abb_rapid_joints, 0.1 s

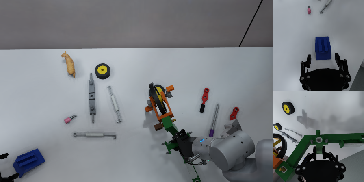R joints 124 33 -132 -121 -133 -29 -18, 381 -36 143, 32 35 -88, -78 -42 -46, 16. L joints -106 99 133 -77 -50 -11 -60, 331 477 67, 43 -58 -69, -81 -59 -1, 69. Camera 110 81 1052, 44 0 -90, 1 -100 0
T_ROB_R: MoveAbsJ [123.6,33.3,-132.4,-121.1,-132.7,-28.7,-18.4], vmax, fine, tool0;
T_ROB_R: g_MoveTo 15.9;
T_ROB_L: MoveAbsJ [-105.7,99.4,133.2,-77.3,-50.3,-10.8,-60.1], vmax, fine, tool0;
T_ROB_L: g_MoveTo 68.6;

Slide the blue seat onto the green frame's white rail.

T_ROB_R: g_MoveTo 0.0;
T_ROB_L: MoveAbsJ [-103.5,98.0,135.7,-74.4,-53.9,-15.8,-59.8], vmax, fine, tool0;
T_ROB_L: g_MoveTo 68.9;
